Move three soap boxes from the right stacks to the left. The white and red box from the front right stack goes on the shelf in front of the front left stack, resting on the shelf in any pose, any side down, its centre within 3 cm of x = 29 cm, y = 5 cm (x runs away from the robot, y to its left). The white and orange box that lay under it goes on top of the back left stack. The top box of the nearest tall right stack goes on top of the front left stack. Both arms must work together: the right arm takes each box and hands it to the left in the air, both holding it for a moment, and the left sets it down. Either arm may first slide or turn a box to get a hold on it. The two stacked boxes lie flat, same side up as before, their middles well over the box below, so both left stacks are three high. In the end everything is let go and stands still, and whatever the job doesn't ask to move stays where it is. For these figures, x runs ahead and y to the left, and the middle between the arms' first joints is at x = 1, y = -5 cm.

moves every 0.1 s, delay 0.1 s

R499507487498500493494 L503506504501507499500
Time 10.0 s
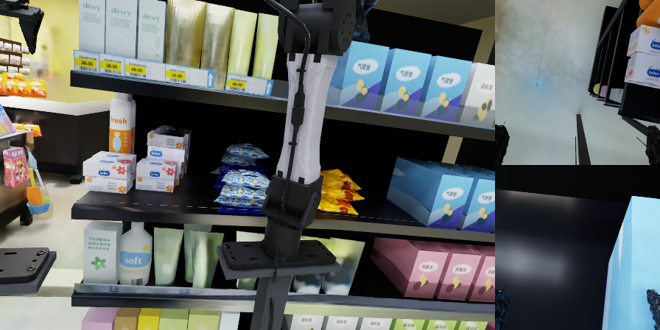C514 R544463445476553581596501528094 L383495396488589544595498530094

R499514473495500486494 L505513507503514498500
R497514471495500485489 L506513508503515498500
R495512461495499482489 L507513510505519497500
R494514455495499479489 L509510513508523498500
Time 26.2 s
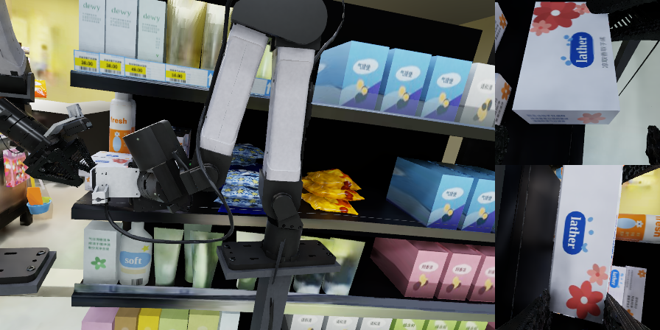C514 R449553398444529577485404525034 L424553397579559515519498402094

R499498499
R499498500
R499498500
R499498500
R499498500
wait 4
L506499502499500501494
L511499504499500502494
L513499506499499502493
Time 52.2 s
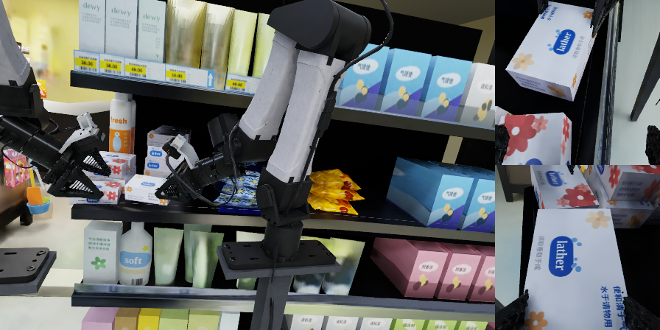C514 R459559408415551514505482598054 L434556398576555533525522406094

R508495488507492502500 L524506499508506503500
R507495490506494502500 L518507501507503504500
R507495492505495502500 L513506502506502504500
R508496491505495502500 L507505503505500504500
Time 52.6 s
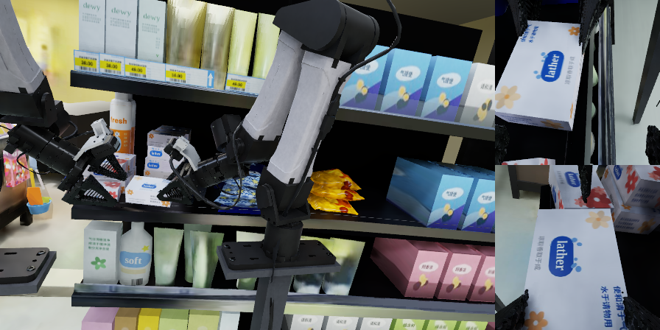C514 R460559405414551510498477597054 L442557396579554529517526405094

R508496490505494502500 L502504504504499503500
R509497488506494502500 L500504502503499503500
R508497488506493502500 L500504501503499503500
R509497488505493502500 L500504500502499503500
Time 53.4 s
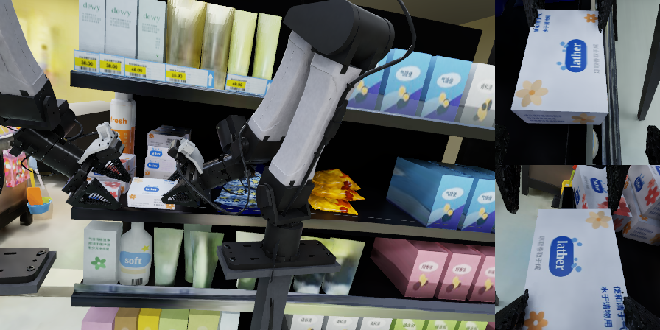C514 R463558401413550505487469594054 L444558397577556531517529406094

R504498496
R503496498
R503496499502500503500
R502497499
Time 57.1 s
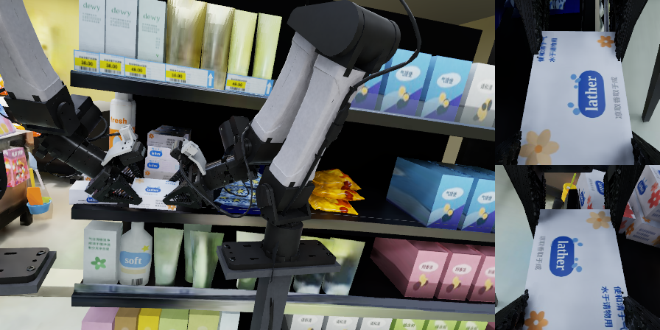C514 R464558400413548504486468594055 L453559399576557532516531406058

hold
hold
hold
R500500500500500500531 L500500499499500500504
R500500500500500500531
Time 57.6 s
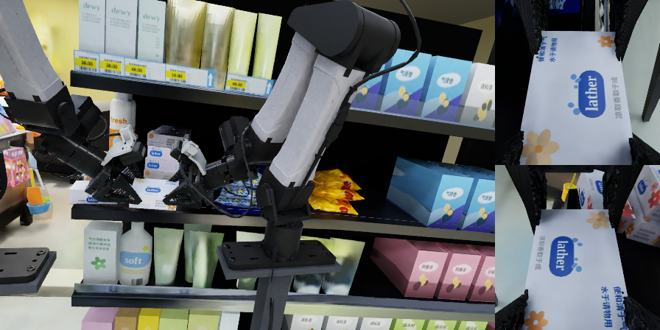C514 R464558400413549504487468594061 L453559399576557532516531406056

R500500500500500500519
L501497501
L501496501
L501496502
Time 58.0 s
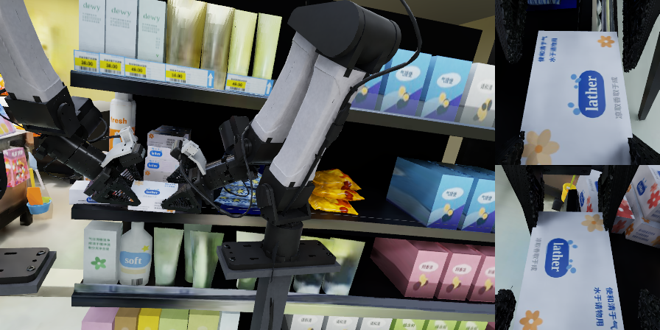C514 R464557400413548504487468594085 L452560398575558531516529406056

R511494500 L489495500
R522488499 L477494497
R525488496 L468486504502500496500
R521495489496497497500 L467478511503501493500
R516505482491495496500 L472473514503503490500
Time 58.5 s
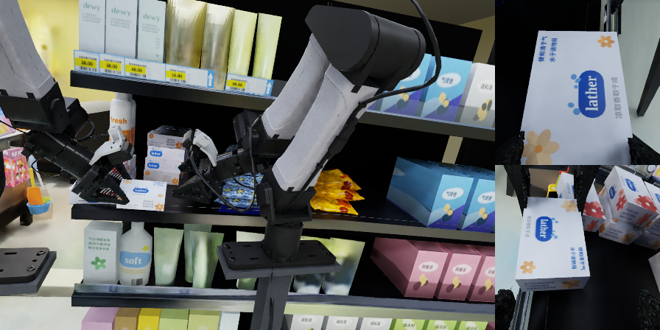C514 R469551404411545511492460591085 L444559400574559533521527406056

R500512484496494496500 L471476511502503489500
R486518486501492497500 L469481504500502488500
R476522489505492497500 L469483500499501487500
R478522502509498497500 L471481502498501487500
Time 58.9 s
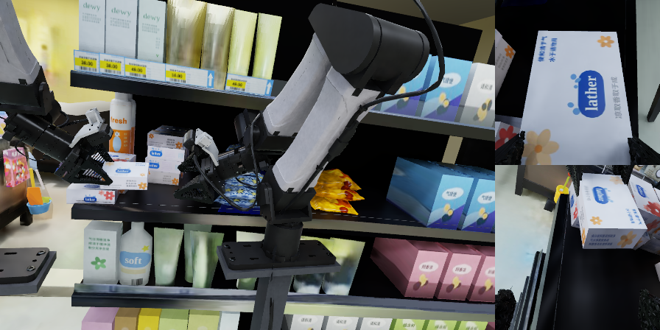C514 R468551401411546505484459590085 L431553407576553537526528408055

R483518514512505498500 L473477506498501488500
R486509523515509500500 L474475507498500488500
R489506525516511500500 L478477513495501489500
R493506524515512499500 L481480519492502490500
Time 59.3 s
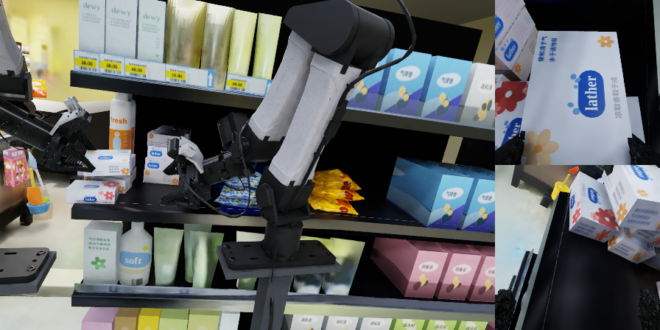C514 R461555404411546509482449584085 L420549412578550539530525408055

R496506523514513499500 L485482522490503491500
R499506522513514498494 L488487524488502493500
R502507521513514497494 L489491525485502494500
R503506520513514497489 L491496525484502496500
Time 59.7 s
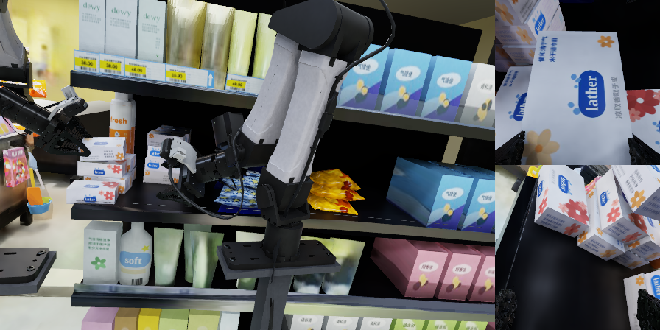C514 R458554411412542523489436576081 L412544424579550535529520406055

R506507520513515496489 L499504526482503498500
R508507519513515495489 L509509525479504500500
R509506518513514494489 L514511523479504500500
R511505520515516493489 L511515511482502499500
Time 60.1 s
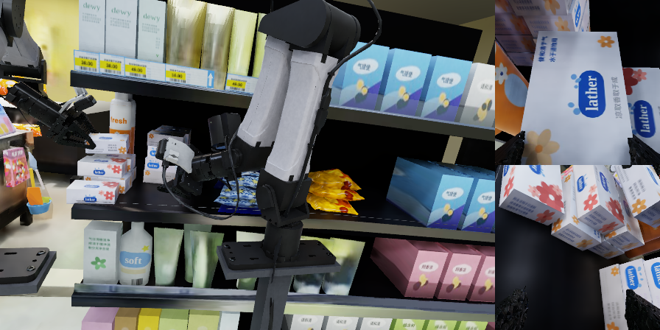C514 R457553417416539537496426567065 L410544438579555527525513404055

R512505521517518492489 L506518498485499498500
R514503523519519491489 L502514489487498497500
R516500524520520490489 L500509490490498497500
R518495525521521491489 L501507490492499497514
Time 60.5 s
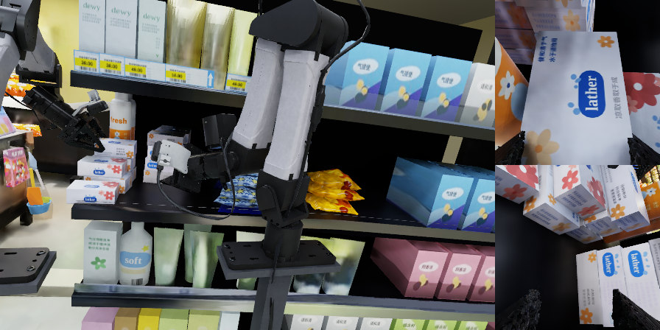C514 R457552422423535553500416555048 L412547442579558522523506403055

R518493525521522491489 L501507490492499497513
R518491524519521491489 L487502487493499497508
R517488523518520492489 L476497484493500497500
R515486521516518494489 L468494484494500497500
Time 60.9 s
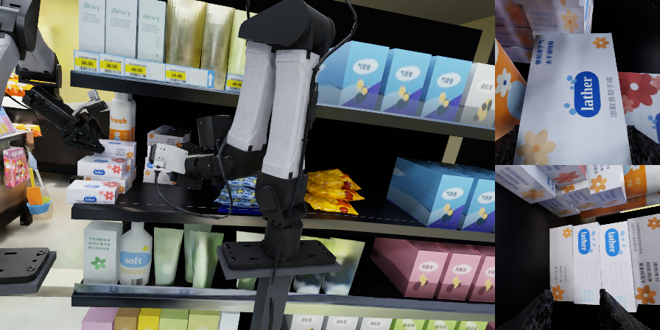C514 R460550428435530570500408539032 L411547441579558521524503403068

R512484521517518494489 L476496486496501498500
R511483521516518495489 L491500486496502498500
R510484519515517495489 L501504488496503498500
R511485516513515496491 L502505491496503499500
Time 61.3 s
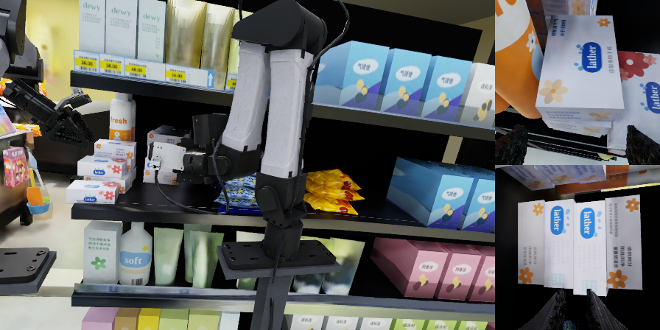C514 R462546433446522581499403525015 L403545439579557523527501404068

R510487513510513496495 L502505492497503499500
R509489511508512497500 L502505493497502499500
R507491509507510497500 L501504494497502500500
R507492508507510498500 L500503496
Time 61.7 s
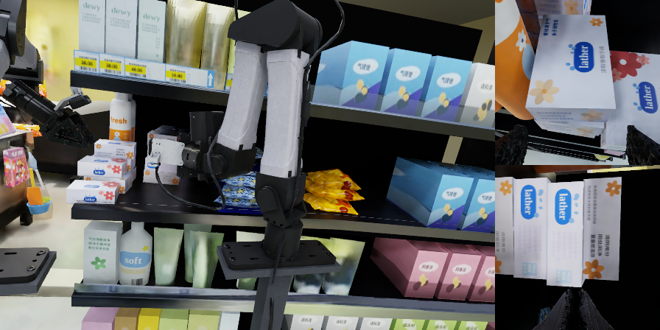C514 R463542437454515587498401516007 L404545438580557520525499403068

R507493507506509497500 L500502498
R506494507506509497500
R506496505504508498500
R505499503503506499500
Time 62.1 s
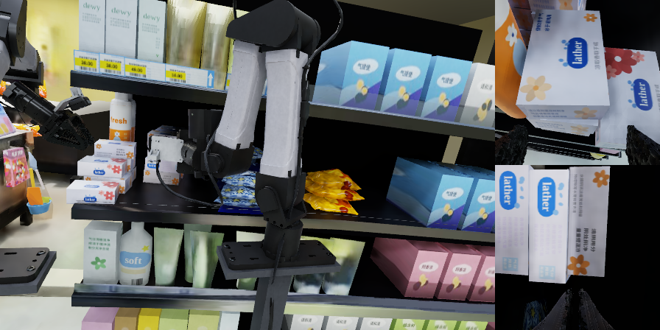C514 R463539439458511590496401511007 L404546437580557519524498403068

R505502501502505499500
R505503500501505499500
R505503500501505499500
R505503500501504500500
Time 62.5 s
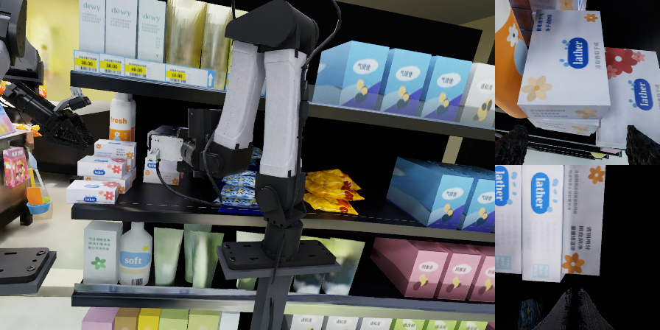C514 R464539440460510591496401509007 L404546437580557519524498403068

R504502501500504500500
R504501500
R502500500
hold
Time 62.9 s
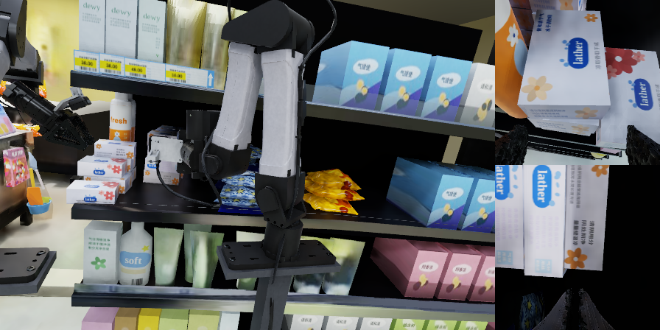C514 R464539440463510592496400509007 L404546437580557519524498403068

hold
hold
hold
R500499514 L495497486500496501517
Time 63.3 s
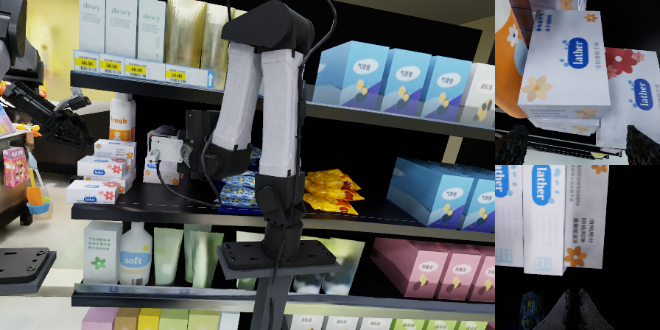C514 R465539440464510593496400509007 L404546437580557519524498403068

R501499528500501500500 L491494473499492502517
R500499534 L489491466500490503509
R498505526 L486480466504488506500
R495509514498496497500 L488475466506488508500
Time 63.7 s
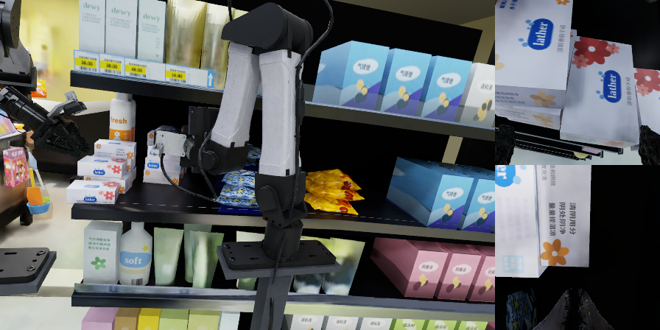C514 R466536448468506595500400506007 L404548428580557518529491405085

R493511508497495496500 L494479466505489508500
R491510505497496496500 L497485465504488508500
R489508503497496496500 L498489463504487508500
R488510501497496496500 L498491464503487507500
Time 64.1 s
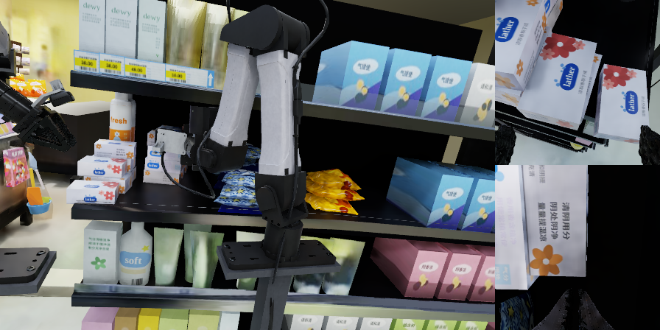C514 R465536451468506594501400506007 L404543415575560527539493408085

R483513492497497495500 L495492479504491506500
R478514485496497495500 L494494493504494505500
R473513481497497495500 L495498500504496504500
R475512484497499496500 L496499500503497503500
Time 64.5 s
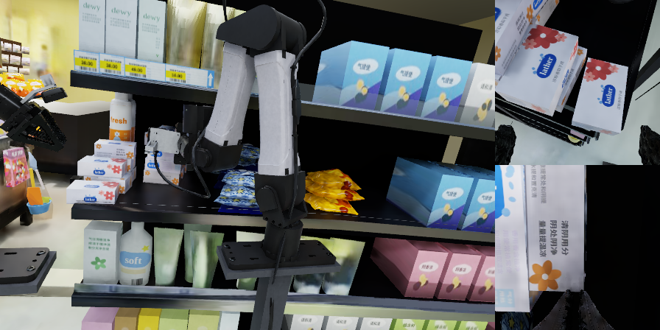C514 R460536448464506593500400506007 L404541408571563533546495411085

R488512485497506496540 L496498499503498503500
R498512484497510496540 L496497499503498503500
R506512484497512496525 L497497499503498503500
R505511490498513497500 L498496499503498502500
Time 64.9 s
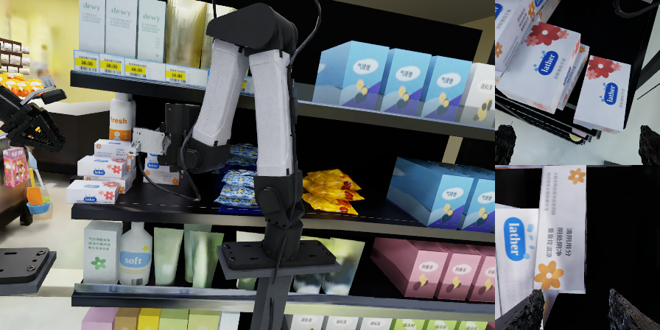C514 R454536441466505594500400506047 L403541408569563534547496412085

R503509495498514497500 L499498500
R500509498498513497500
R499509499498512496500
R500511499497511495500
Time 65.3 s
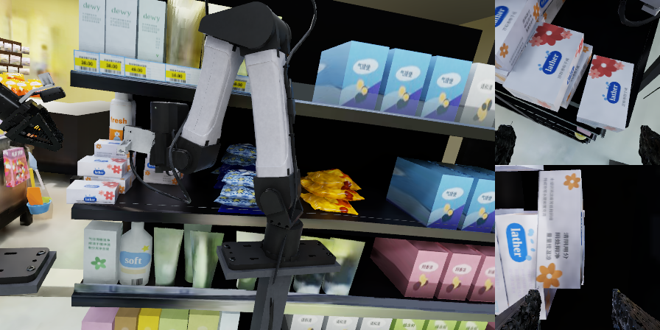C514 R452535439476504597502400505050 L403540408568564537548499412085

R499512498497510495500
R499512498497509495500
R501514499497506495500
R503514500497504494500
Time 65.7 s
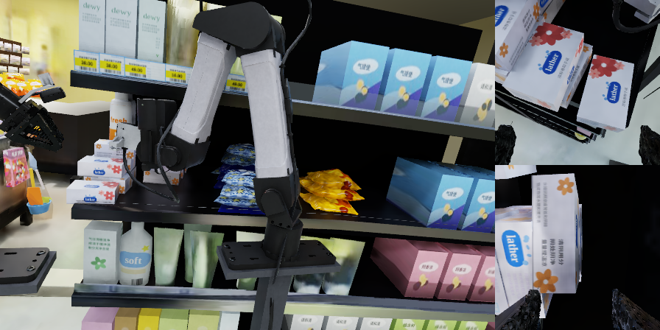C514 R450534438484504599504400505050 L403541408568564537548499412085

R504514501497503494500
R502513501497502494500
R501513500498501495500
R500510500498501495500
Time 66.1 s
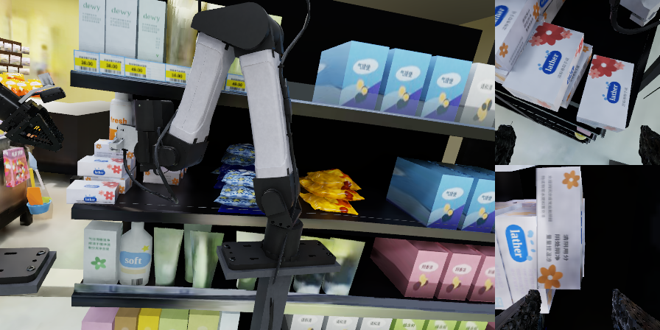C514 R451536438487505599502400505050 L403541408568564537548499412085

R500507500499500497500
hold
hold
hold
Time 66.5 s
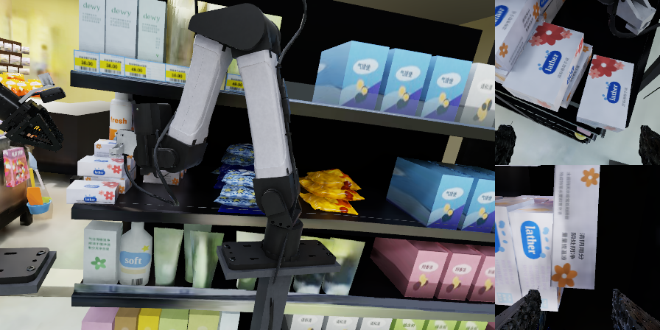C514 R452538438487507599498400507050 L403541408568564537548499412085

R497501510500495500500 L500500500500500500509
R495502520500489500500 L500500500499500500509
R493502521500489501500 L500500500499500500505
R493498518501491501500
R490495508502492502493
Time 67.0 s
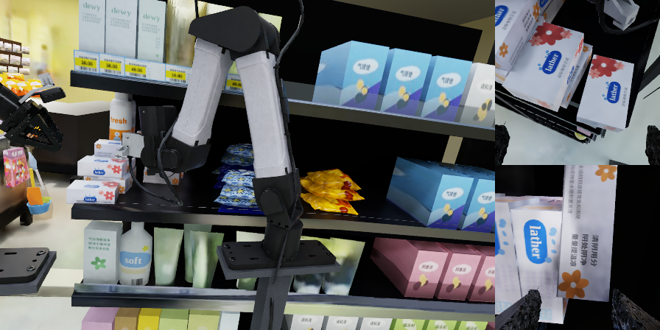C514 R452540443485509598497400509050 L403541408568564537548499412094

R490492504502494503493
R491492502502495503486
R493494502502495502486
R495495501502496501488
